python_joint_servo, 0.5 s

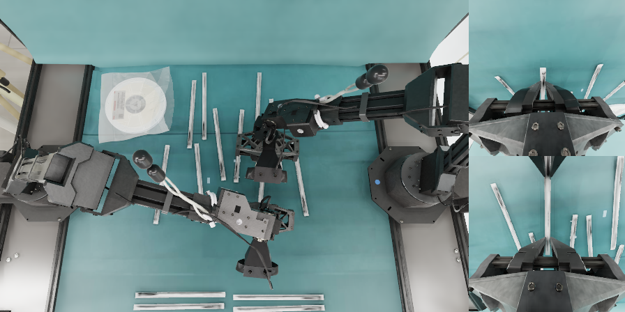R joints -15 18 20 15 55 -108, 57 -89 43, -21 2 -98, 9 100 0, 7. L joints -13 46 -30 12 75 79, -77 -75 41, 21 -2 -98, 9 100 0, 7. Camera -156 -16 796, 29 1 -96, 1 -100 -1
right.servo_j([-0.256, 0.310, 0.349, 0.253, 0.959, -1.878])
right.gripper.move(0.007)
left.servo_j([-0.229, 0.801, -0.518, 0.212, 1.316, 1.380])
left.gripper.move(0.007)

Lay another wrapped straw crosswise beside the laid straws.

right.servo_j([-0.158, 0.172, 0.516, 0.272, 0.852, -1.541])
right.gripper.move(0.004)
left.servo_j([-0.291, 0.728, -0.421, 0.223, 1.247, 1.567])
left.gripper.move(0.006)
